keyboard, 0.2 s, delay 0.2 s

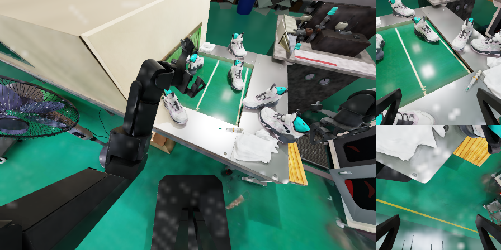R 535 383 155, 7 94 -33, 98 0 20, 99. L 25 268 360, 68 49 55, 63 0 -78, 99. Base. Camera 616, 0 87 49, 100 0 0

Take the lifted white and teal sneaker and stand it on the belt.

B 9 -4 0.3
